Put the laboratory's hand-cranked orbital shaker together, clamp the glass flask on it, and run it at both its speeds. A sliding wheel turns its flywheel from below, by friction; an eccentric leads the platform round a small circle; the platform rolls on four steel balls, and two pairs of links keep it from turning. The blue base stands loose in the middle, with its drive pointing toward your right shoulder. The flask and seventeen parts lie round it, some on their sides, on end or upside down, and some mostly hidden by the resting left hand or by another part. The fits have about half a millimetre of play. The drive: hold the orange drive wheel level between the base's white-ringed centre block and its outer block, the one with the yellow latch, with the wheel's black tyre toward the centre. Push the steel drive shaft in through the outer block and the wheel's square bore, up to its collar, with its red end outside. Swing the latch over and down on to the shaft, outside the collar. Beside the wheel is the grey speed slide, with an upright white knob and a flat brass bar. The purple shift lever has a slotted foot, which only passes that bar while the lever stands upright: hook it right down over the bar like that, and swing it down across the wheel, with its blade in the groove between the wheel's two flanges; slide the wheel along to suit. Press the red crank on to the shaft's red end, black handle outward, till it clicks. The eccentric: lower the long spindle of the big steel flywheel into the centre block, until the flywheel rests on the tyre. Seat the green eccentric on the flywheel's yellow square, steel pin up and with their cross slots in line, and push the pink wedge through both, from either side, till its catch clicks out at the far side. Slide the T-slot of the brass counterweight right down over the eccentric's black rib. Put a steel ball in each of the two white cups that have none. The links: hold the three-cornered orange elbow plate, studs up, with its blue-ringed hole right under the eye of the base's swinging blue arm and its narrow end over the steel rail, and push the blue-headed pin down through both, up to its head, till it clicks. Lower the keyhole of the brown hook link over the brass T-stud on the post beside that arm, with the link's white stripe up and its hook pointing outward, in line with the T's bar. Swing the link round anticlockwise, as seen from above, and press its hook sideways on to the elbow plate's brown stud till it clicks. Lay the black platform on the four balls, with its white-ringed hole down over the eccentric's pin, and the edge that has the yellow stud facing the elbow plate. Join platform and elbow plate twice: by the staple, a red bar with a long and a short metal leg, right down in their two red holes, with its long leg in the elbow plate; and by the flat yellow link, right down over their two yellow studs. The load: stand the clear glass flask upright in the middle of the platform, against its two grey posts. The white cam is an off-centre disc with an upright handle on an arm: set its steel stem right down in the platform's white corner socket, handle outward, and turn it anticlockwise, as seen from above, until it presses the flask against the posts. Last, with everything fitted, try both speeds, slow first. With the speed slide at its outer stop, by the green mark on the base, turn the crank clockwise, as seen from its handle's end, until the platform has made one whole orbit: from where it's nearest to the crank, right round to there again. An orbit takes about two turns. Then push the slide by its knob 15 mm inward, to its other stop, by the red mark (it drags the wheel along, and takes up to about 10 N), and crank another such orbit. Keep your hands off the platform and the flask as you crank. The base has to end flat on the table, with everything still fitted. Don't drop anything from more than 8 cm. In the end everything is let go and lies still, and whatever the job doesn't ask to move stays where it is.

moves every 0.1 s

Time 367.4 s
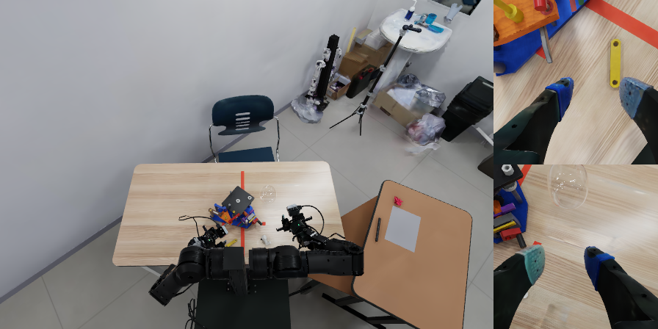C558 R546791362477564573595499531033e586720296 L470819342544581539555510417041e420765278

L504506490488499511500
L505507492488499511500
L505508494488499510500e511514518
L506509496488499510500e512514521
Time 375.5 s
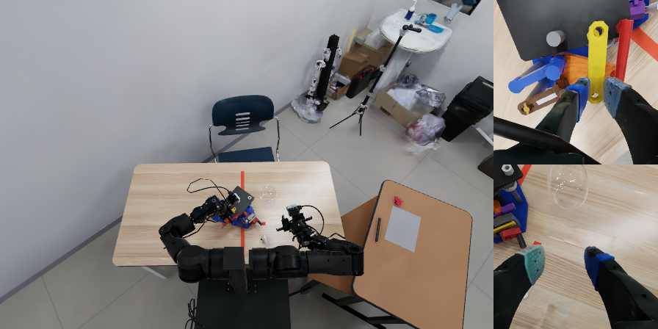C558 R546791362476564573595499531033e586720296 L475808370521596516561500421013e422756328

hold
L500501500
L499502501
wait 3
L501501500
L501501500
L500502500
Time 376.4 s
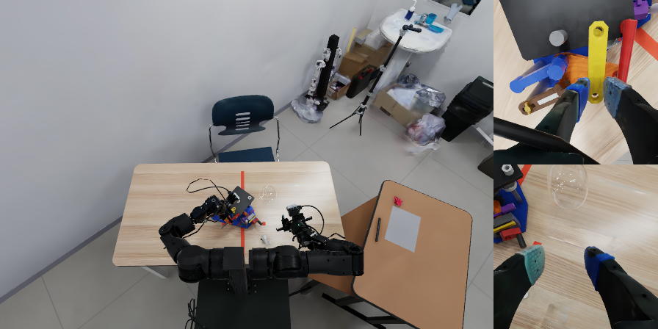C558 R546791362477564573595499531033e586720296 L475809370521596516562500421013e422756328

hold
hold
L501502499
L500504499
L500506499
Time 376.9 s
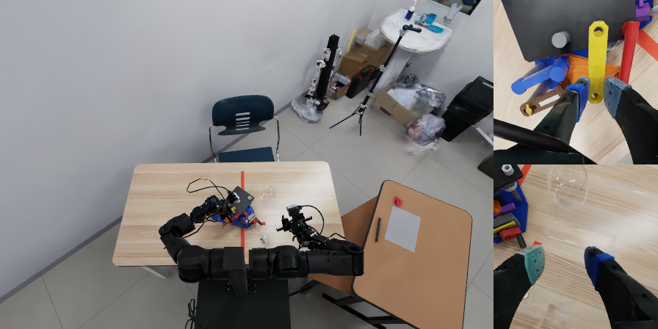C558 R546791362477564573595499531033e586720296 L475809371522596517562500422013e422756328

L500507499
L501506498
L500500500500500500490
L500500500
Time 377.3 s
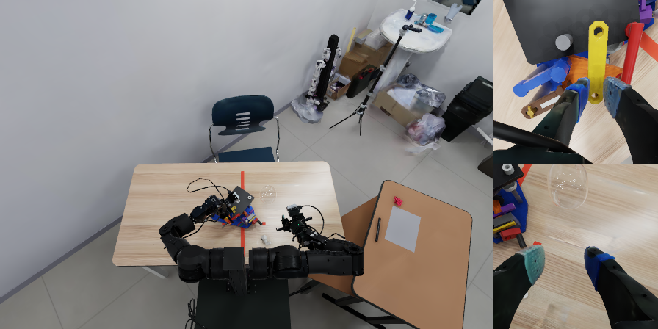C558 R546791362477564573595499531033e586720296 L475809372522596518562500422013e422756328

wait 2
L501500498499503501490
L501500496498506501490
L502500497499504501490
L501501498
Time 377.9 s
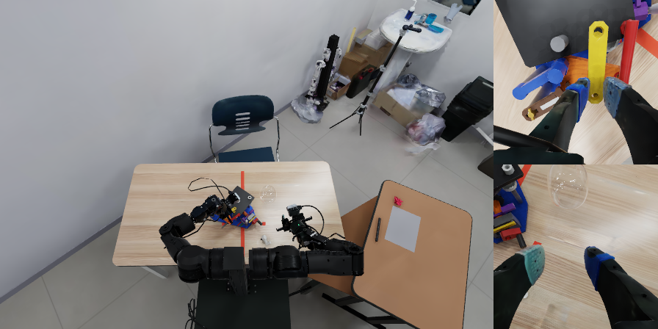C558 R546791362477564573595499531033e586720296 L475809371523596516558500419013e422756328

hold
L500501498
L500501498
L500502498
L500502498
L500502498
L501503499
